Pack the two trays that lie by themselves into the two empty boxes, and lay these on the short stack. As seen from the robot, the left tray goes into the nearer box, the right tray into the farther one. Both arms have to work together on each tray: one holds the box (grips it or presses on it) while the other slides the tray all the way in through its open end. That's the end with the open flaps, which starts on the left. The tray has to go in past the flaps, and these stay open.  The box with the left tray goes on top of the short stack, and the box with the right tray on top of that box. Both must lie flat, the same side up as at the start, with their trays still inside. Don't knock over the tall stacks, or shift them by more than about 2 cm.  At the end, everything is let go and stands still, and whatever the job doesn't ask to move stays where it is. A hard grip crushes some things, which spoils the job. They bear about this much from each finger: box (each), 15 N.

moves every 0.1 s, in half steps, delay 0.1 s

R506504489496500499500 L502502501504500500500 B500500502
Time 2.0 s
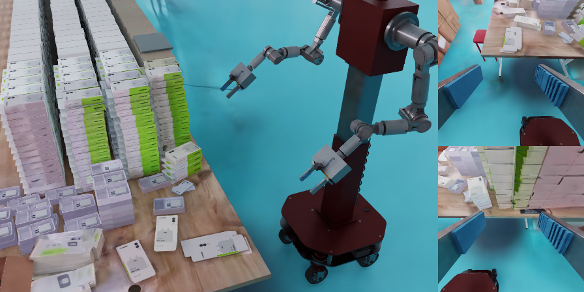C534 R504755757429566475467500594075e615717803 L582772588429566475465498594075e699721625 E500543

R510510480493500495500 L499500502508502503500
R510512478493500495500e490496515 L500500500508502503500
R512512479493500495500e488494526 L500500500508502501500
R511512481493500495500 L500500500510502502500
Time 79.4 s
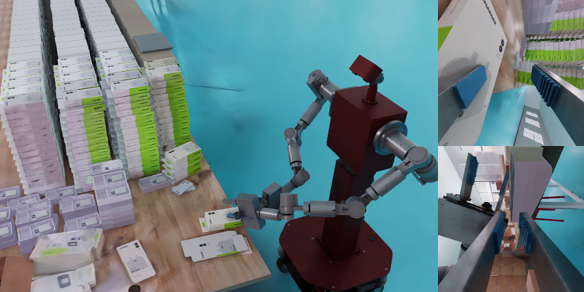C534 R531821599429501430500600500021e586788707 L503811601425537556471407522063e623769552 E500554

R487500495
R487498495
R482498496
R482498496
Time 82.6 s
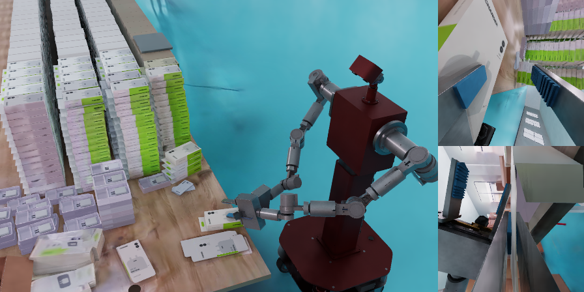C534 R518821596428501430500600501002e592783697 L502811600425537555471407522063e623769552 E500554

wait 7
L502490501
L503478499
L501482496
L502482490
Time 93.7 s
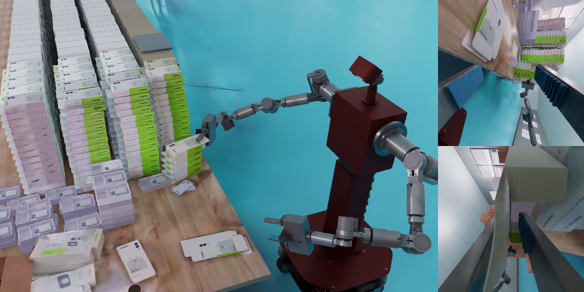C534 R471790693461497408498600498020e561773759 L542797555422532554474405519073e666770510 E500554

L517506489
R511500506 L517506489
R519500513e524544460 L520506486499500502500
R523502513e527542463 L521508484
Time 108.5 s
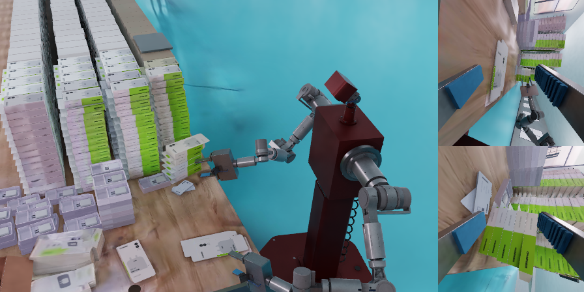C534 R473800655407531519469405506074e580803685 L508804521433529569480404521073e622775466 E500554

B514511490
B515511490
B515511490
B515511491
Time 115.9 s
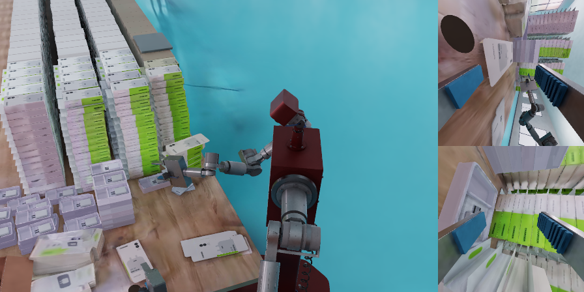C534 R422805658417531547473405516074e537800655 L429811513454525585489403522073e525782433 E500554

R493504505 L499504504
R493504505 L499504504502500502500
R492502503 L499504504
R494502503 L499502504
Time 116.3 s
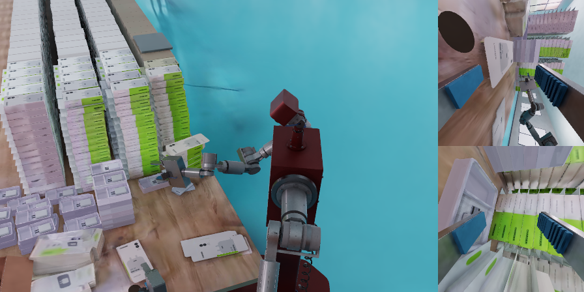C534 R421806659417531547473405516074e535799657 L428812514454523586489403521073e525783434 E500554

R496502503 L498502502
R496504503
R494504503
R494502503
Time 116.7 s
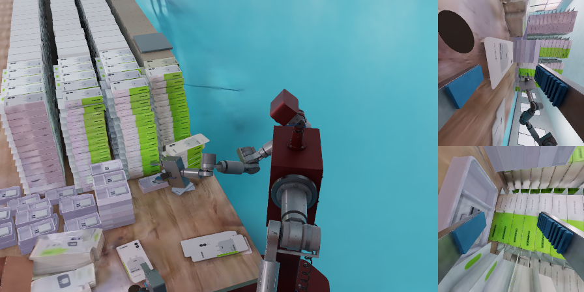C534 R420807660417531547473405516074e535799658 L428812515454523586489403520073e525784435 E500554

R494502503
R494502503e489494510
R496502503e490494512
R497502505
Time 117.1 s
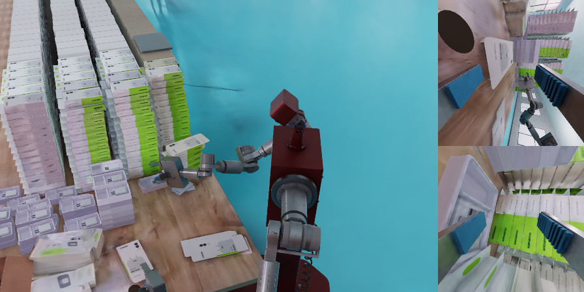C534 R418808660417531547474405516074e534798659 L428812515454523586489403520073e525784435 E500554

R494504503
R494502503
hold
hold
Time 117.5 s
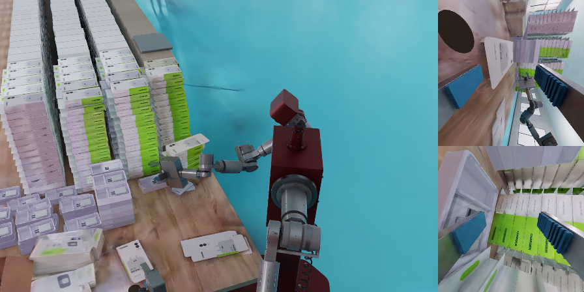C534 R417809661417531547473405516074e533798659 L428812515454523586489403520073e525784435 E500554

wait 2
R499506504
R497514508
R497514507
R498512502
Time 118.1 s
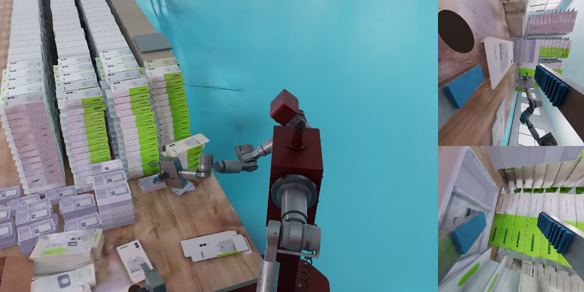C534 R417810662417531547474405516074e533798660 L428812515454523586489403520073e525784435 E500554

R493508491
R487504480
R486502476500498500500
R489502481
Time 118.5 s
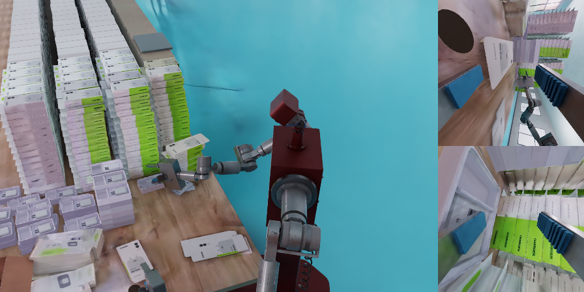C534 R415811661417530548474405515073e532797658 L428812515454523586490403520073e525784435 E500554

R491502479500496500500
R492502473
R492502473
R493500479500498498500
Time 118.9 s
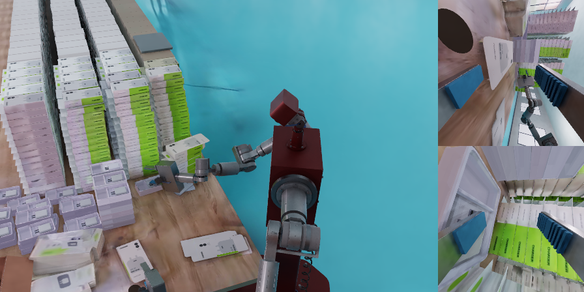C534 R413811656416529546474404514073e530795656 L428812515454523586490403520073e524784435 E500554

R497502478
R498502474498496500500
R500502470
R501502478
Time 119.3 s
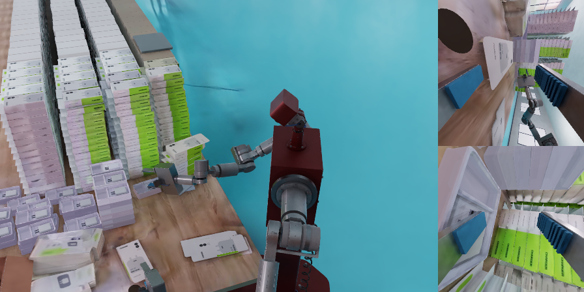C534 R412811652416530545474404514073e529794653 L428812515454523586490403520073e524784435 E500554

R503502477500498500500
R504502475e496496499
R506502473500496498500e495496497
R505502477
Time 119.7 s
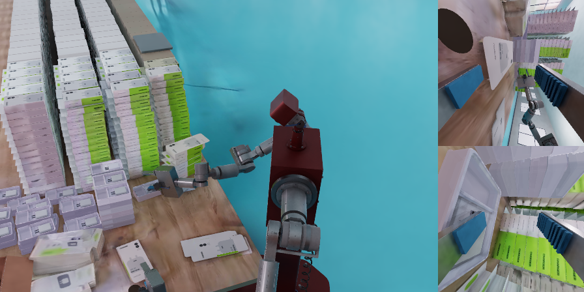C534 R412811647415529544474404513073e529793651 L428812515454523586490403520073e524784435 E500554

R507504479
R511502476500498500500
R512504474
R509504480500498498500
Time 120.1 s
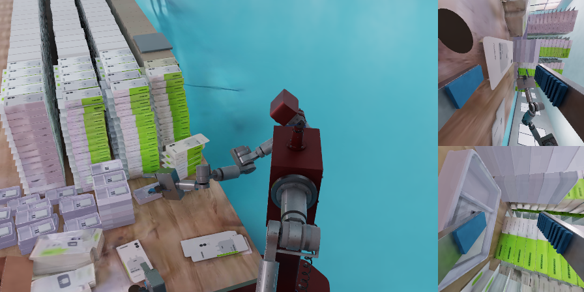C534 R413811642414529542474404513073e529793650 L428812515454523586490403520073e524784435 E500554

R509502478498496498500
R513502476
R512504474
R509502480500498500500e496498503
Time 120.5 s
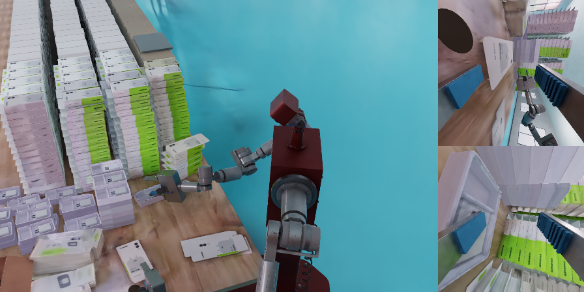C534 R416811637413530540473405513073e530793648 L428812515454523586490403520073e524784435 E500554

R509502480e497498507
R511504478500498500500
R512502474500496498500
R511502478
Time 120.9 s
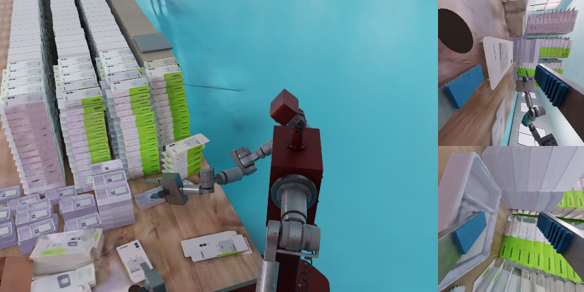C534 R418811632412529539473404512073e530793647 L428812515454523586490403520073e524784435 E500554

R510504482
R510504482500498500500
R512502482
R510502484
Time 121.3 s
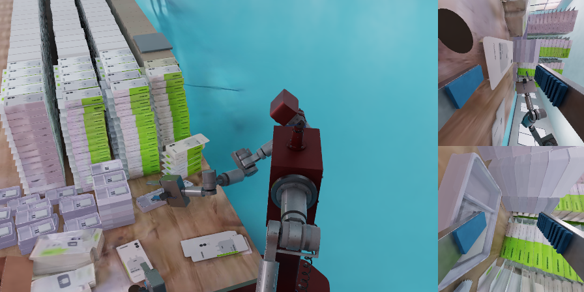C534 R420811628412529537473404511073e531793645 L428812515454523586490403520073e524784435 E500554

R508504487500498498500e495498507
R507504491e494498511
R503502495
R502502498
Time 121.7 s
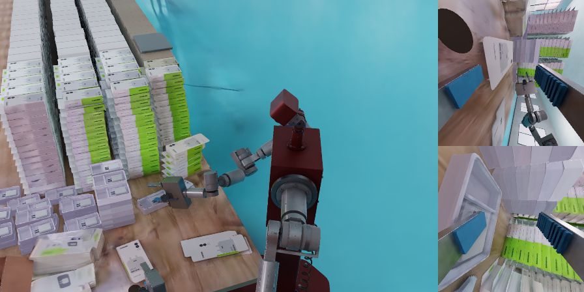C534 R421811625412529536473404511073e531793645 L428812515454523586490403520073e524784435 E500554

R502492500
R502480500
R502478498
R500488500500484500500
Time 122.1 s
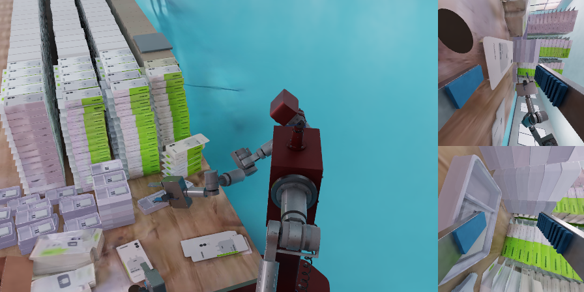C534 R422810625412531536472405511073e531794647 L428812515454523586490403520073e524784435 E500554

R498494500500468500500
R499500504498466500500
R499498504498466500500
R499498504500466500500
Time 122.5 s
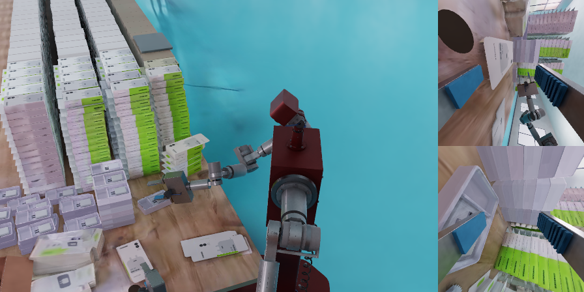C534 R421808624407530519470405506073e533798658 L428812515454523586490403520073e525784435 E500554

R501500504500466500500
R501500504500466500500
R499500504500466500500
R499500504500466500500
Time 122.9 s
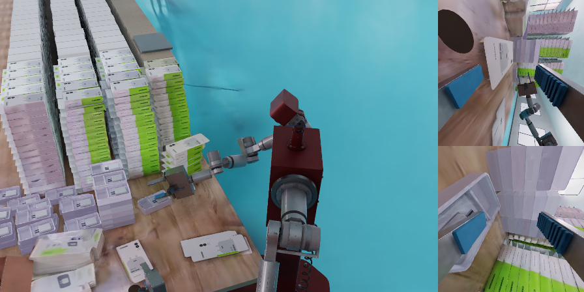C534 R422808624405531490469405497073e536798679 L428812515454523586490403520073e525784435 E500554

R501500504500468500500
R501500504500466500500
R499502506500466500500
R499500506500468500500e485446565
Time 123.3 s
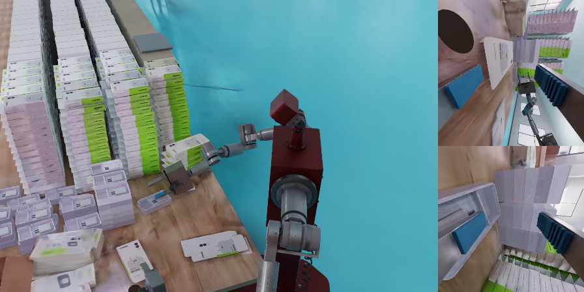C534 R422808624411531465471405489073e534791696 L428812515454523586490403520073e525784435 E500554

R499498504500466500500e478432560
R499498504498482498500
R499500504
hold
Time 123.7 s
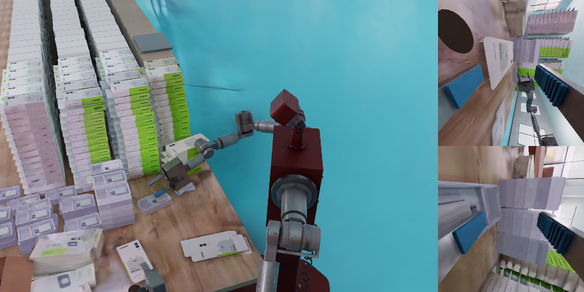C534 R421809626419531451474405484073e531780706 L428812515454523586490403520073e525784435 E500554

hold
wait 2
R495506493 L493502509502500502500
R490514485 L489506520
R494510487 L492504515
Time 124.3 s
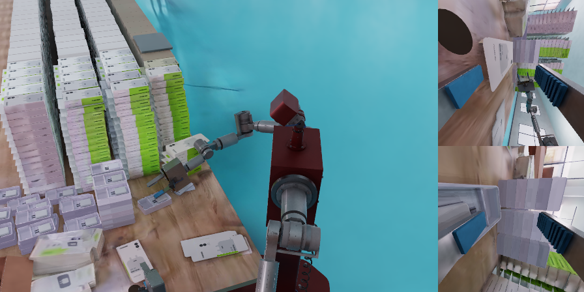C534 R421809625419531451473405484073e530780706 L427813516454522586490402520073e524785436 E500554

R499506494e508520487 L492502515
R498506500e512524486 L489500522
R500510500 L487498524
R509506491 L489500520
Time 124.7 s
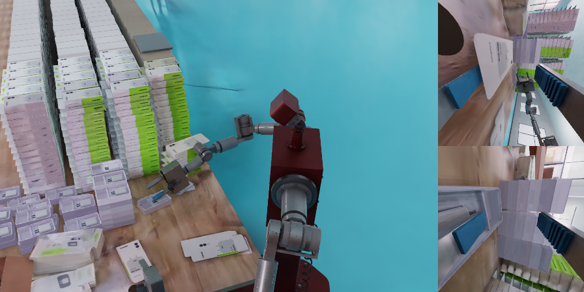C534 R420811623419531450474405484073e531784702 L425814520454522586490402520073e522786439 E500554

R518504483 L490498518
R522504483e529542474 L490498518
R518504485e530542471 L492498515
R520506485 L492498515
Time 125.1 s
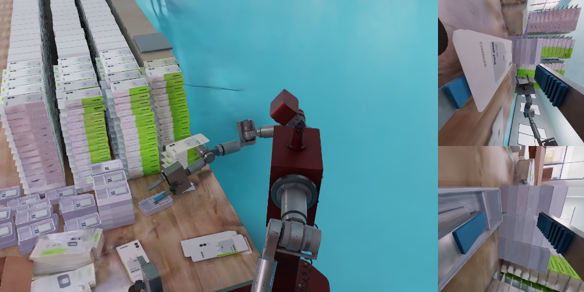C534 R423811621418530451475405484073e535790699 L423814524454522586490402520073e519786441 E500554

R524504482 L492500515
R524504482 L492500515
R520504485 L492498513
R521504489 L494498511
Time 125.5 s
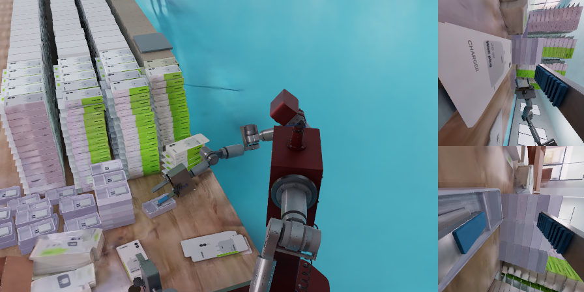C534 R427811617418530450475405484073e538794696 L422814527454522586490402520073e517787442 E500554

R525504488 L494500511
R527504488 L494500511
R523506491 L495498509
R521504493 L497498507
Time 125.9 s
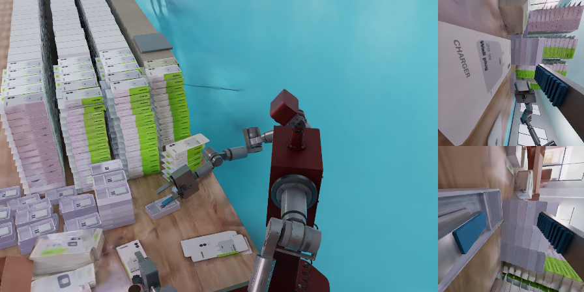C534 R432811615418530450475404484073e542797694 L420814530454522586490402520073e515787444 E500554

R525504494 L497500507
R528506496e529518492 L495500507
R526506496e525514492 L497498507
R526506500 L499498504
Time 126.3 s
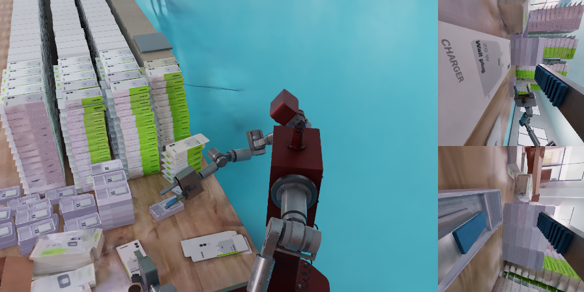C534 R437811613418529450475404485073e547800693 L419814531454522586490402520073e514787445 E500554

R527504502
R527504506
R523504505
R523506507
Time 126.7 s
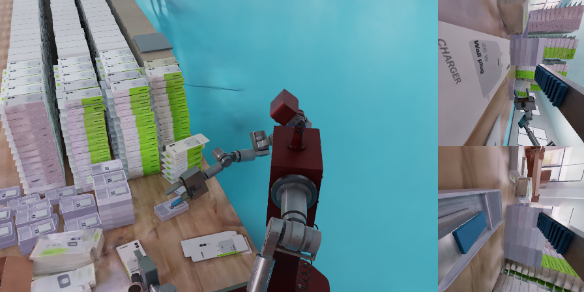C534 R442811613419529450475404485073e551802694 L419814532454522586490402519073e514787445 E500554

R527504508
R527504508
R522506509
R524504509
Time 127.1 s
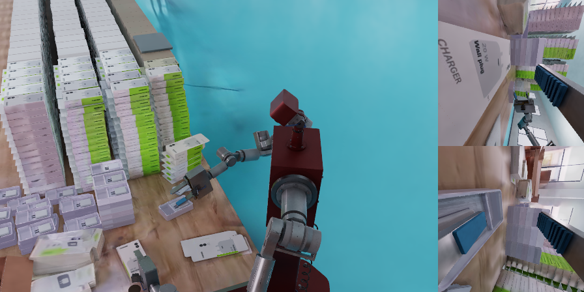C534 R448811615419529450475404485073e556803696 L419814532454522586490402519073e514787445 E500554

R526504510
R526506510
R523504509
R523504509
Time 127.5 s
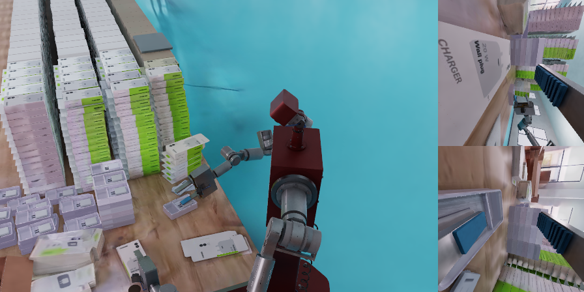C534 R453811616419529450475404485073e561803698 L419814531454522586490402519073e514787445 E500554

R526506510
R526504510
R522504509
R523504509
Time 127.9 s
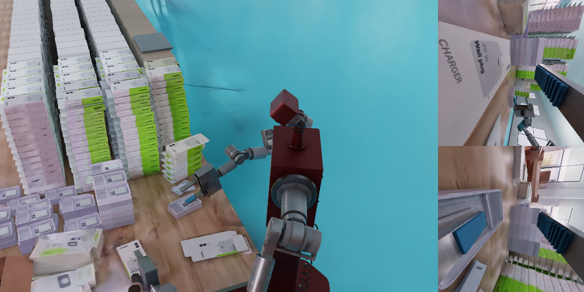C534 R458811618419529450475404485073e565803700 L419814531454522586490402519073e514787445 E500554

R528506510
R526506510
R522504509
R523504509
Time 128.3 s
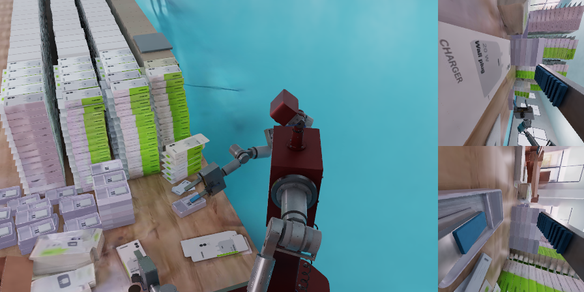C534 R463811620419529450475404485073e570803702 L419814531454522586490402519073e514787445 E500554

R526506510
R526506510
R523504509
R521506507
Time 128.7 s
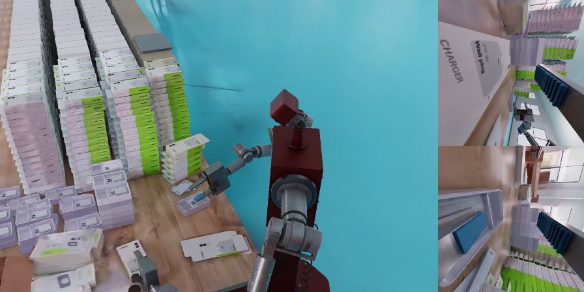C534 R468811622419529450475404485073e575802704 L419814531454522586490402519073e515787445 E500554

R519506507
R517504508
R517504508
R515504506
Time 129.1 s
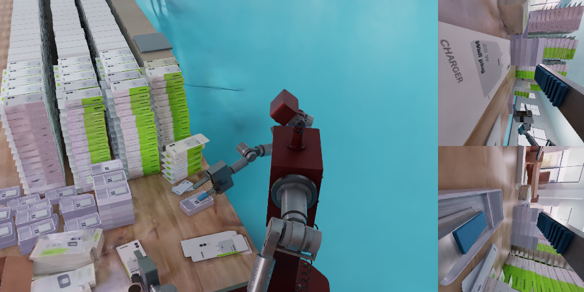C534 R472811623419529450475404485073e579801706 L419814531454522586490402519073e515787445 E500554

R513506504
R511506505
R511504505
R510504503e518500495
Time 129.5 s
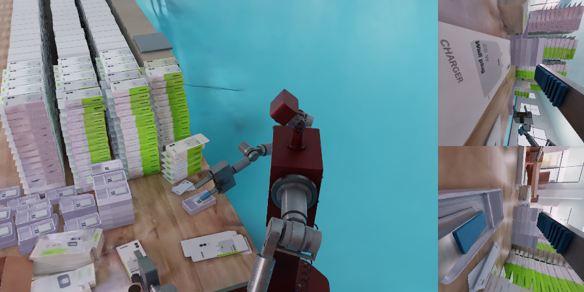C534 R474811624419529450475404485073e581800707 L419814531454522586490402519073e515787445 E500554

R508506503e518500495
R508504503
R509504505
R509506505
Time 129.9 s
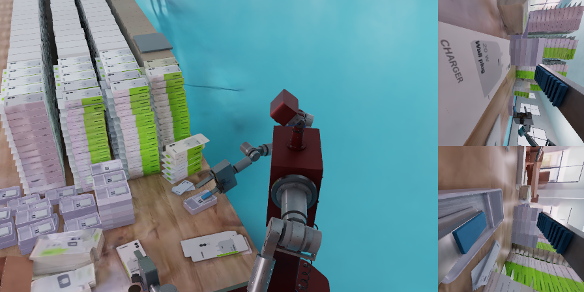C534 R475811625419529450475404485073e584800707 L419814531454522586490402519073e515787445 E500554

R508506503
R508504503
R508504503
R508506503
